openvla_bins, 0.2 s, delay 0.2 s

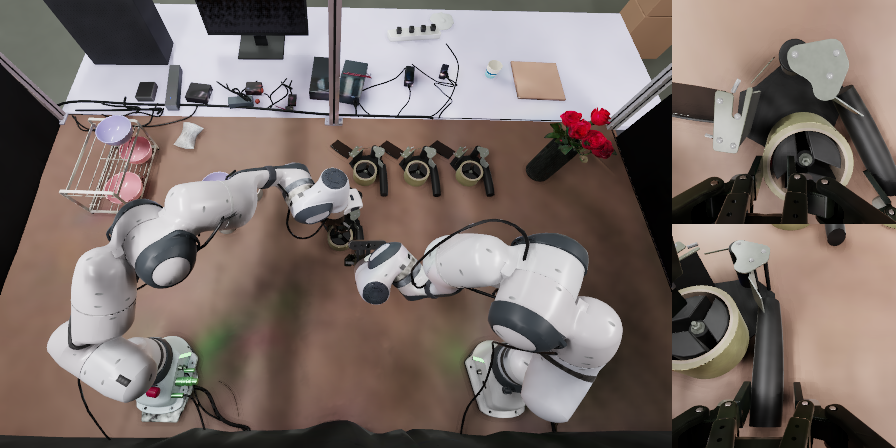R 96 112 1206, -2 -20 98, 100 -1 2, 43. L -11 17 1198, -1 40 92, 88 43 -17, 26. Camera 1182, 1 -38 -92

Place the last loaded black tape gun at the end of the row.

129 126 124 128 128 128 125 113 119 108 128 128 128 75
